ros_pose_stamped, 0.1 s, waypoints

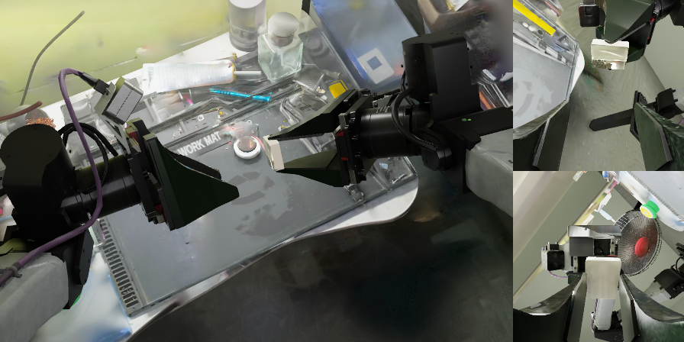R 346 -32 167, 23 87 -44, -75 -13 -65, 33. L 320 51 161, 30 -95 -9, -62 -26 74, 69. Camera 53 35 806, 39 -4 -92, -11 -99 0
right_pose: {position: {x: 0.3462, y: -0.0316, z: 0.1674}, orientation: {x: -0.741, y: 0.416, z: 0.131, w: 0.511}}
right_gripper: {position: 0.0334}
left_pose: {position: {x: 0.3199, y: 0.0513, z: 0.1610}, orientation: {x: 0.722, y: -0.156, z: 0.332, w: 0.586}}
left_gripper: {position: 0.0689}

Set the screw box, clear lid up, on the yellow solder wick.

right_pose: {position: {x: 0.3418, y: -0.0325, z: 0.1838}, orientation: {x: -0.734, y: 0.386, z: 0.134, w: 0.542}}
right_gripper: {position: 0.0231}
left_pose: {position: {x: 0.3284, y: 0.0409, z: 0.1765}, orientation: {x: 0.693, y: -0.171, z: 0.351, w: 0.607}}
left_gripper: {position: 0.0692}
